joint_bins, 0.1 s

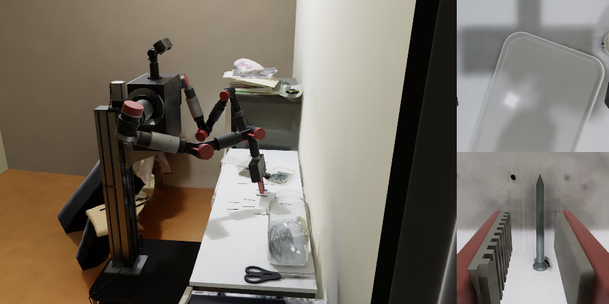R joints 159 -115 -112 -27 4 88 42, 497 -32 32, 20 -3 -98, -17 -99 -1, 20. L joints -107 -83 106 -133 -7 129 -22, 401 412 139, 33 1 -94, 2 -100 0, 70. Camera 517 -1775 859, -10 93 -34, 99 10 0

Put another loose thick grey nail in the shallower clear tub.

128 128 128 128 128 128 128 72 128 128 128 128 128 128 128 255
